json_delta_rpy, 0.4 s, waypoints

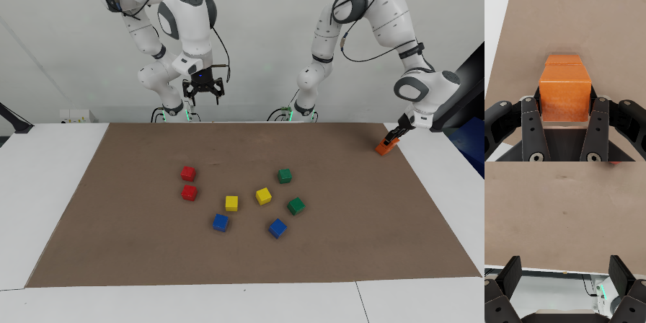R 346 -143 289, 0 1 -100, 8 -100 -1, 87. L 362 742 79, 0 0 -100, 42 -91 0, 50. Camera 988 -29 792, -58 4 -81, 3 100 2

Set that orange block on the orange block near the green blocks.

{"right": {"position": {"x": 0.2, "y": 0.3, "z": -0.1}, "rotation": {"roll": 0.0, "pitch": -0.1, "yaw": 0.6}, "grip": 1.00}, "left": {"position": {"x": 1.0, "y": 1.6, "z": -2.6}, "rotation": {"roll": 0.0, "pitch": -0.2, "yaw": -0.4}, "grip": 0.20}}
